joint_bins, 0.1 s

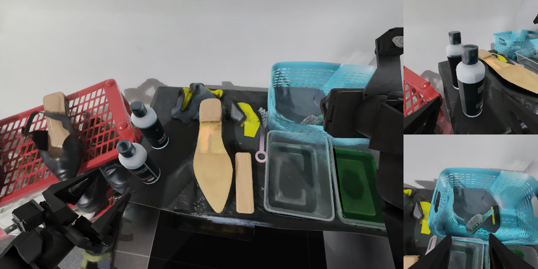R joints -29 5 21 -96 -6 -17 77, 548 -121 168, 71 6 -70, 9 -100 0, 46. L joints -18 -27 11 108 30 -26 -14, 363 277 120, 89 -41 -19, -42 -91 -1, 81. Camera 310 66 480, 44 13 -89, 14 -99 -8

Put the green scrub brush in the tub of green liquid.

128 128 128 128 128 128 128 118 128 128 128 128 128 128 128 210
